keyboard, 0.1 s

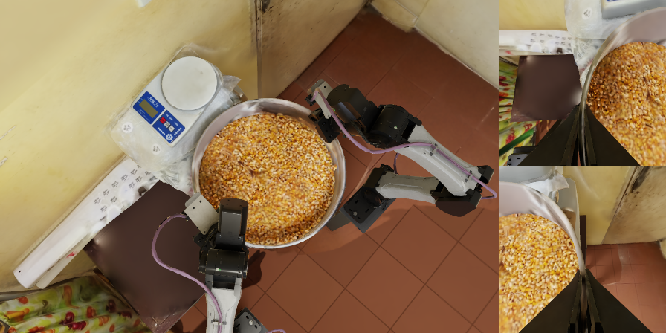R 146 987 377, -51 77 39, 70 10 71, 3. L -113 983 121, -35 81 47, 73 -8 68, 5. Camera 1303, -2 97 24, 100 2 0

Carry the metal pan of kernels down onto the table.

R> f1 x3 L> f1 x5
